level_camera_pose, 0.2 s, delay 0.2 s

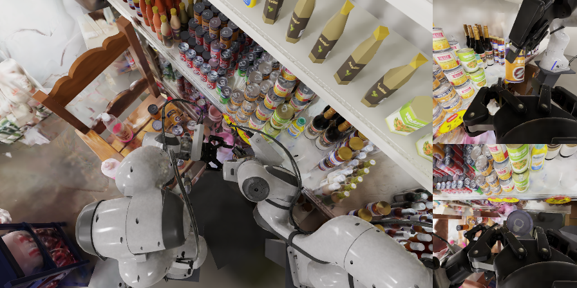R 119 972 259, 4 87 49, 70 33 -64, 56. L 63 1008 265, 95 30 -9, -10 1 -100, 76. Camera 1335, 0 95 30, 100 0 0
R530743315504587549570533436056 L516752316595530491490501400076

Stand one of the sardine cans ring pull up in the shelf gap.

R542742313514588546562528427015 L501750325590540485482503402076
